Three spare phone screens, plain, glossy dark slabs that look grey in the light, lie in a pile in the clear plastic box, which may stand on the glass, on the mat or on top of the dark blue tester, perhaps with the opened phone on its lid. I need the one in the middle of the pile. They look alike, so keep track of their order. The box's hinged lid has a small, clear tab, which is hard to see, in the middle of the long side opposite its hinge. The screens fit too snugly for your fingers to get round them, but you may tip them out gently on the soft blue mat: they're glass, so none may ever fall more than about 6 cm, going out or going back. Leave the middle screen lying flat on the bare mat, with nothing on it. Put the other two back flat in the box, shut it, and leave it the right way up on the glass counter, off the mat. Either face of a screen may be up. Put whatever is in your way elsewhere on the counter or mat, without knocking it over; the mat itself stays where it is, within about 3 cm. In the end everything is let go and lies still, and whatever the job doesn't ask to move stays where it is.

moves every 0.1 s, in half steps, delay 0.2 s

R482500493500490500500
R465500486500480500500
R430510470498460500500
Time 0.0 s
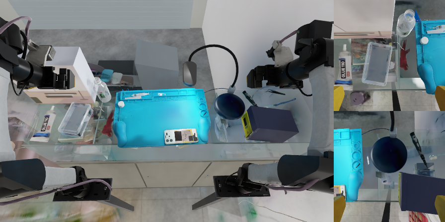C558 R585618351497588547600502503094 L410617347500588547600499502094

R402516456500442500500
R377536443502418502500
R365552438506402506500
R361568442508388508500
R361574444509380511500
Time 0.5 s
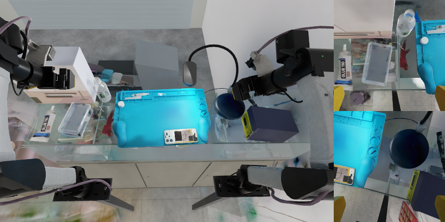C558 R569625344484590540594501534094 L410617347500588547600499502094

R361582442511378515500
R361584440513376519500
R365590440513382521500
R371596443513386523500
R393600452507408520500
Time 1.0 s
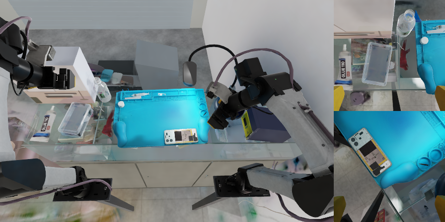C558 R543644335457588519545503589094 L410617347500588547600499502094

R414598459503426518500
R443572473503452516500
R463552482501470512500
R479522487499484510500
R485506489498490508500
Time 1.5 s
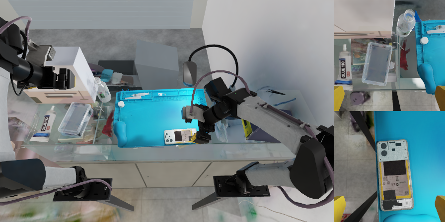C558 R526665329446584499497500600094 L410617347500588547600499502094

R487498489498492508500
R486498491498492508500
R488498491498492508500
R488496491498494508500
R488496493500494508500
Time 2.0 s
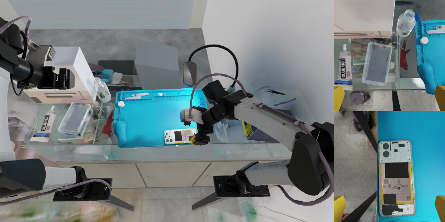C558 R525668329445583497494500600094 L410617347500588547600499502094

R488496493498494508500
R488496491498494508500
R488496491498494506500
R490496493498496506500
R490496493498496506500
R490496493498496506500
R490496493498496506500
R490496493498496506500
R490496493500496506500
R492496494500496506500
R494498496
R496500498
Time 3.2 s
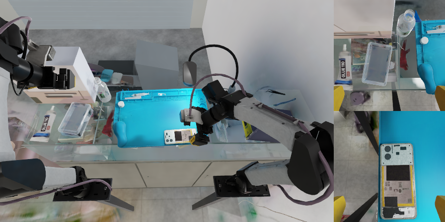C558 R524667328443582495493500600094 L410617347500588547600499502094

hold
hold
hold
R492518504
R483534509
R477556511
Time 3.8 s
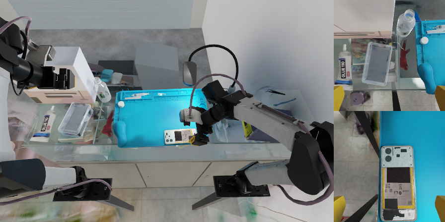C558 R523667329442581496492500600094 L410617347500588547600499502094

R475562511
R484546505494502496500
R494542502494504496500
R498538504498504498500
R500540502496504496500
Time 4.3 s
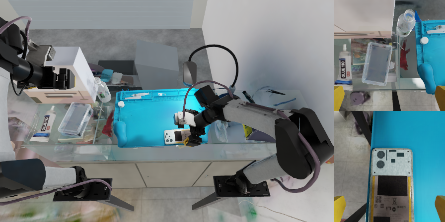C558 R518677331441581495489499599094 L410617347500588547600499502094

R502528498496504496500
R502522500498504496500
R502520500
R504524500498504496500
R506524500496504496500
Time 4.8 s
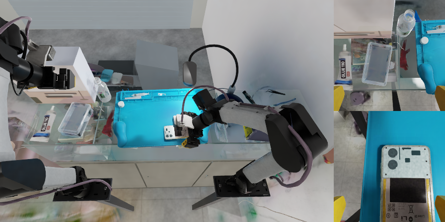C558 R517683332441581495489499599094 L410617347500588547600499502094

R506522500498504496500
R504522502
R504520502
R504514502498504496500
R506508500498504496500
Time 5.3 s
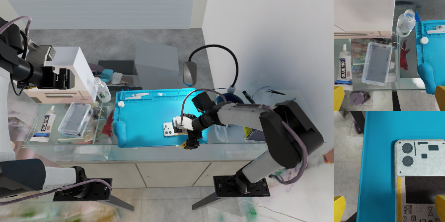C558 R517687331441581494489499599094 L410617347500588547600499502094

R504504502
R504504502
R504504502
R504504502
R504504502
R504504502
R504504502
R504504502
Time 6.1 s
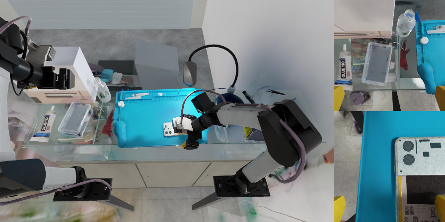C558 R517687331442581494490500599094 L410617347500588547600499502094

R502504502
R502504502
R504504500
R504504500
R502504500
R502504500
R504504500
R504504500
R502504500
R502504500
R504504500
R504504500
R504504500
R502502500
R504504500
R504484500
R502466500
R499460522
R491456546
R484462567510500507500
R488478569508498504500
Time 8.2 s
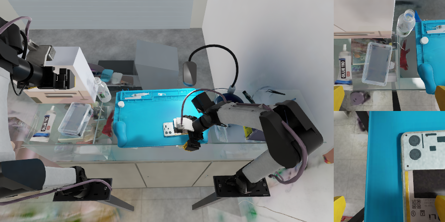C558 R518685331444583492491504600094 L410617347500588547600499502094

R493490556506496504500
R494498540506496504500
R492498528506496506500
R493500520506496506500
R491498522506498506500
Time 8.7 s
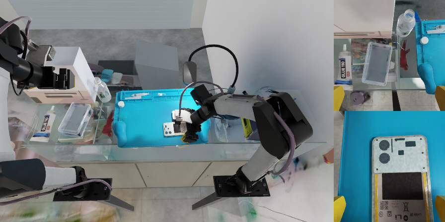C558 R518687338445583492491504600094 L410617347500588547600499502094

R493500518506498506500
R495504514504498506500
R497504512504498506500
R500504506
hold
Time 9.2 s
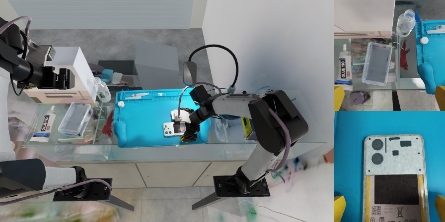C558 R517688340444583494491501600094 L410617347500588547600499502094

hold
R500496504
R500496504
R498496504
R498494502
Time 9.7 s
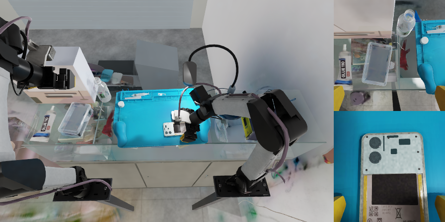C558 R517689341444583494491501600094 L410617347500588547600499502094

R498494502
R498494502
R498494502
R498494502
R498494502
R498496502
R498496502
R498498502
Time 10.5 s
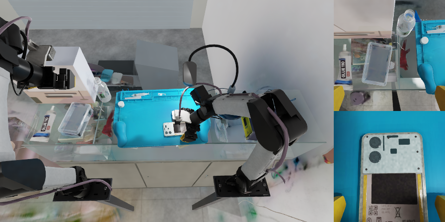C558 R517689341443582494490501600094 L410617347500588547600499502094

hold
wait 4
R500498502500500500463
R500498502500500500463
R500498502500500500482
R498498500500500498489
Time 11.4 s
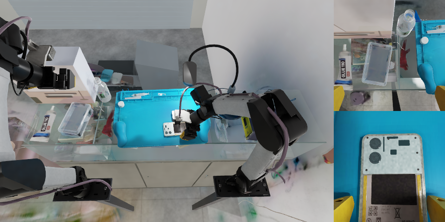C558 R517689341442581494490500599072 L410617347500588547600499502094

R498498500498500498489
R498498500498500500489
R498482498
R498466496500502500490
R498458504500514500490
R499452510502528500490
R499454520506540502490
R501460522506548500490
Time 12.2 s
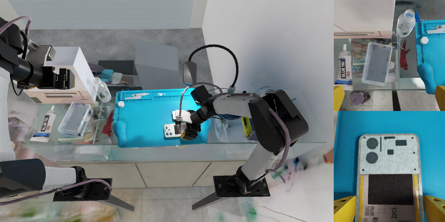C558 R518688340443582493492503600069 L410617347500588547600499502094

R503472518502552500490
R505476516500554498490
R505478516500558498490
R507476520500560500490
R507476524502560500490
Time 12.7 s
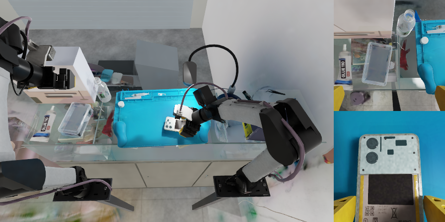C558 R518684343443582511520501598069 L410617347500588547600499502094

R510478527502562500490
R510478527504562500490
R510478529504562500490
R512478531506564500490
R512478533508564500490
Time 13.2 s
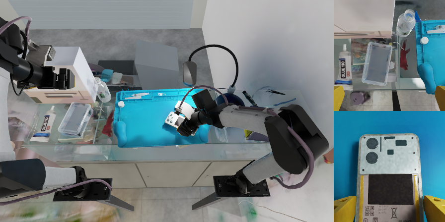C558 R519684346451583527551502586069 L410617347500588547600499502094

R514478533508564500490
R516476535508564500490
R516476539510564501490
R516476543512566501490
R515478549512564501490
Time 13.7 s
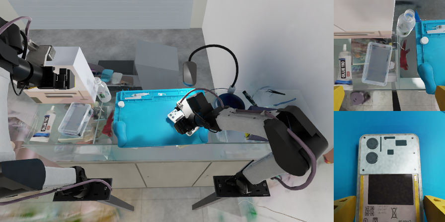C558 R521685349466584541578502562069 L410617347500588547600499502094

R515478555512564501490
R514476565514562503490
R514476567516558503490
R513476555514544501490
R513478551514536501490
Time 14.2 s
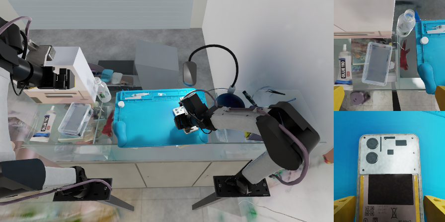C558 R524687354481585549593500536069 L410617347500588547600499502094

R509476549514530501490
R507478545514524499490
R510482541514520499490
R510488537514518499490
R510490537514516499490
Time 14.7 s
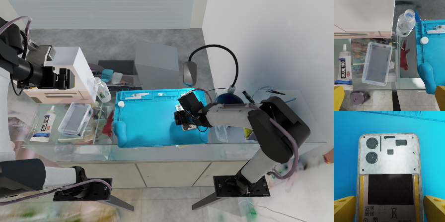C558 R525688358487585552597501522069 L410617347500588547600499502094

R510494533512514497490
R512498529510514497490
R512496527510512497490
R512496527510512497490
R512496527510512497490
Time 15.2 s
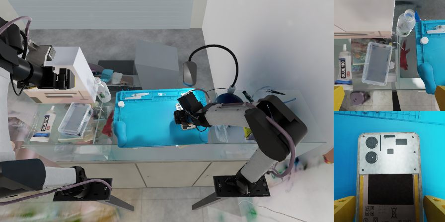C558 R525689359488584553598501521069 L410617347500588547600499502094

R512496527510512497490
R512496527510512497490
R512496527510512497490
R512496527510512497490
R512496527510512497490
R512496527510512497490
R507496514506508498490 L504512496499508510500
R502498504502502500490 L508524494497518520500
R502496504502502500518 L513556489494534536500
R502496506502504500518 L513576487495546550500
R504480500504504498513 L509602480492560568500
R504462494504504498500 L505614480489570580500
R504444472504504498500 L499624480485574587500
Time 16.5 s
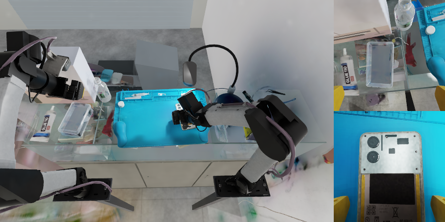C558 R524689359487584553598502521085 L413629347494589545598515484094

R500426458508506502500 L493626484485574591500
R505408446514506505500 L485616489485562581500
R526408431512510503500 L476602495486550569500
R566402438506514498500 L472568504491530546500
R591390453506516496500 L471546508494516530500
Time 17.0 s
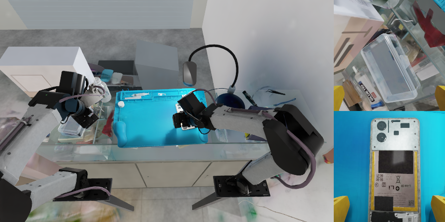C558 R526681349487586549597502523086 L416657345473584547563552443094

R607378484506518498500 L479524509495508518500
R614370511508518500500 L488516501495504510500
R608362532508512502507 L490508499498502506500
R606364534508504502507 L492504500
R606368538508500502505 L492504498
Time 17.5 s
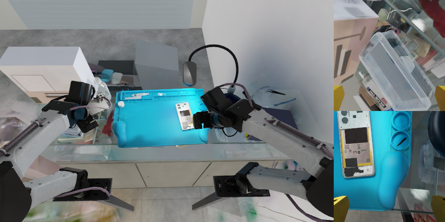C558 R547662340496590544599499511088 L414664347467581549548559435094

R606370538508496502500 L492502500
R602368540508494502500 L492502500
R596372542508492500500 L492502500
R576382532508490500500 L492502500
R561388524508488498500 L492502500
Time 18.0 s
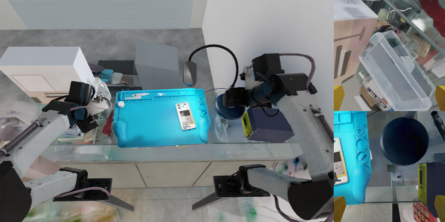C558 R573637347499590543600501499094 L414665347466581549547559435094

R539412514508490498500 L492502500
R525432513510492497500 L496502500
R512460505506494496500
R506474500506496496500
R502482498
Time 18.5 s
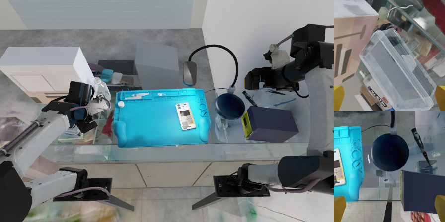C558 R584620351497589545600503502094 L413665347465580548547560435094

R502484496
R502484496
R504484496
R504484496
R504484496
R504484496
R504484496
R504486496
R504488496
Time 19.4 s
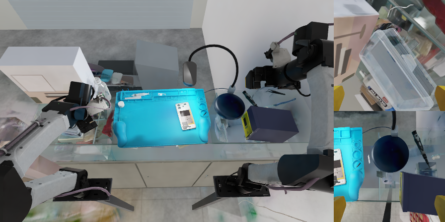C558 R584620351496589545600503504094 L413665347465580548547560435094

R504492496
R504494496
R502494496
R502494496
R504494496
R502494496
R502494496
R502494496
R502494496
R502494496
R504494498
R502496498
R502496498
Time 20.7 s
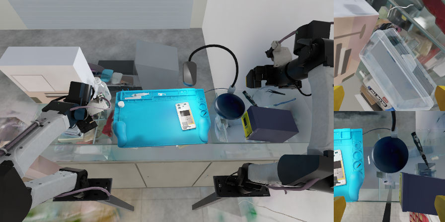C558 R584619351496589546600502504094 L413665347465580548547560435094

R502498496
R500498498
R500498498 L493514510
R502498498 L489528519
R502498498 L483544523
R500498496 L483548521494502500500
R500498498 L487542517494504500500
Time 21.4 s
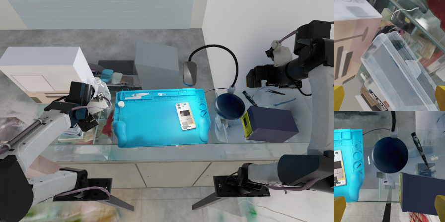C558 R584619351496588546600502504094 L411668350464579550548561437094

R502498498 L495528510494506498500
R502498496 L497524510496506498500
R500498498 L497520512
R500498498 L495522510
R500498498 L496522506496504498500
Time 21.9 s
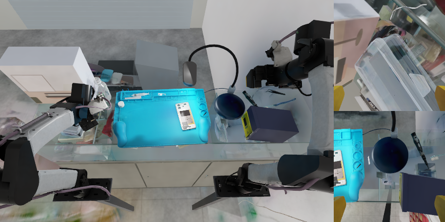C558 R584619351496588546600502504094 L409674354463579549547561436094

R502498498 L500514504
R502498498 L500514504
R502498498 L498514506
R500498498 L496518508
L498516504496504496500
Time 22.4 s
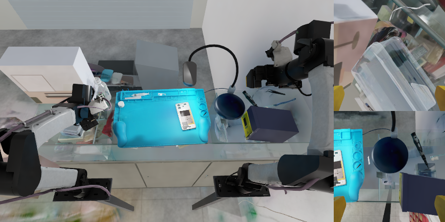C558 R584619351496588546600502504094 L408677355463579549546561436094

L502510502496504496500
L504506500
L504504500
L502504500
L502504500
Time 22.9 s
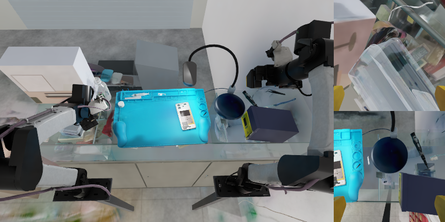C558 R585618351497588547600502503094 L407678356463579548546561435094

L502504500
L502504500
L504502500
L504502500
hold
hold
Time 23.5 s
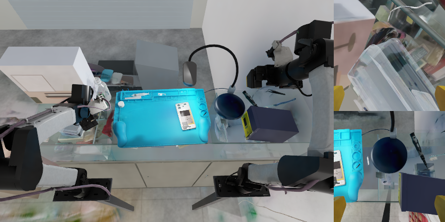C558 R585618351497588547600502503094 L407679356464580548546560435094

hold
hold
hold
hold
hold
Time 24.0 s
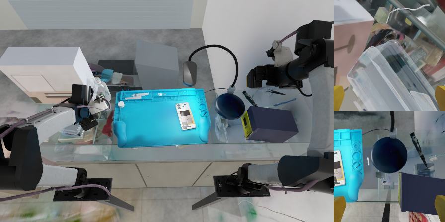C558 R585618351497588547600502503094 L407679356465580548546560434094

L496496502500498500500
L494492506
L492480504504494496500
L494468504506490494500
L496452508510488493500
L497436516517484491500
L491422522523480489500
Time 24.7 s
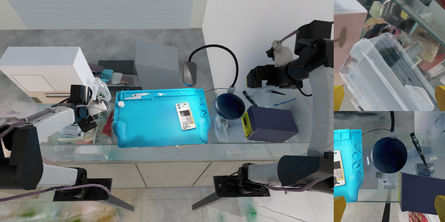C558 R585618351497588547600502503094 L406680353465583544548556433094

L487418519523478487500
L477416517523476485500
L469410518525476485500
L459406520527474486500
L453406517525474487500
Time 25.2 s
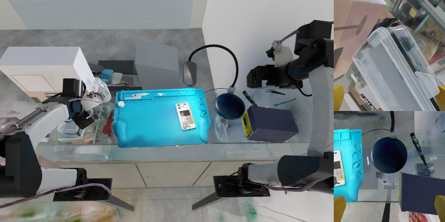C558 R585618351497588547600502503094 L403671353466584543559555441094

L449410515525476487500
L447414515523478487500
L443420515523480489500
L441424517523482489500
L439438517519484491500
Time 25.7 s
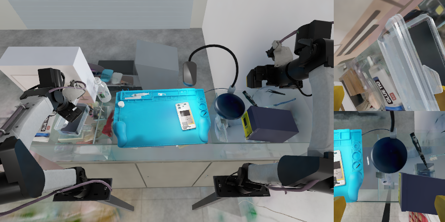C558 R585618351497588547600502503094 L392660354465583544572554456094

L437448518517486491500
L443464519513490491500
L449474517510492493500
L467476516508496494500
L479474517508498496500
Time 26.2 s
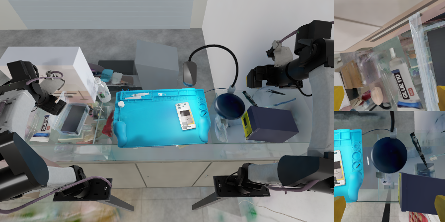C558 R585618351497588547600502503094 L377653355464582545581551472094

L495456516508500498500
L503440512508502500500
L504434496504502492488
L501438482503502484488
L499454456502500462474
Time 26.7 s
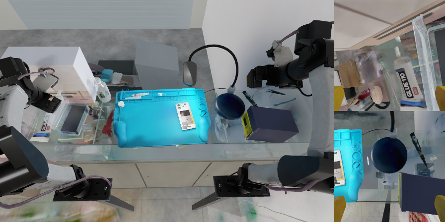C558 R585618351497588547600502503094 L376650355467583544583548473091

L502470436501500444480
L508492426512496425475
L514506431527494413484
L521516449539494420492
L526520471546494435500
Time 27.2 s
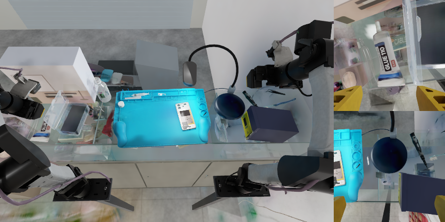C558 R585618351497588547600502503094 L374649335499593537598508482047

L536524502538502458500
L535524524527506476500
L526510528519506489500
L517500521510504493500
L513496513506502494500
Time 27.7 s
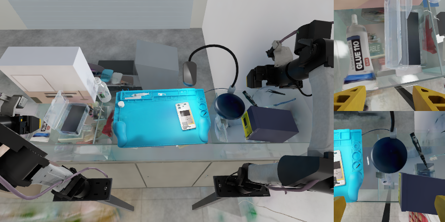C558 R585618351497588547600502503094 L376655330521583552598484487047

L511494513506502496500
L511496511504502496500
L509496511504502496500
L509496511504502496500
L509496511504502496500
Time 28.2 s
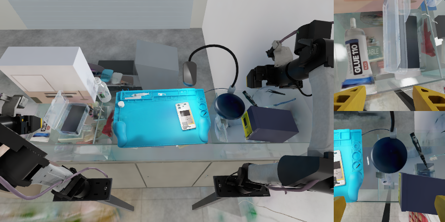C558 R585618351497588547600502503094 L377655331522581554598483486047

L509496511504502496500
L509496511
L509496511
L510496509
L506498506
L504500502
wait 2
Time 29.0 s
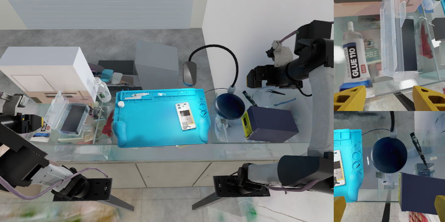C558 R585618351497588547600502503094 L378654332523580555597482485047

L506508508501500510500
L509516515503498520500
L517520517502496530500
L517516513502492534500
L514514507500488530500
L506516500497488522500
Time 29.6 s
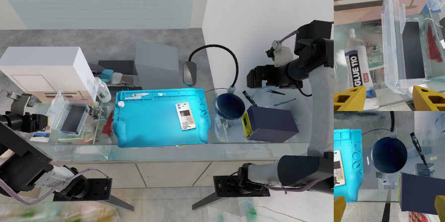C558 R585618351497588547600502503094 L380658337513579559598497482047

L498516498495488516500
L494512500495490514500
L494508500495490514500
L494504500497492512500
L492504502497494510500
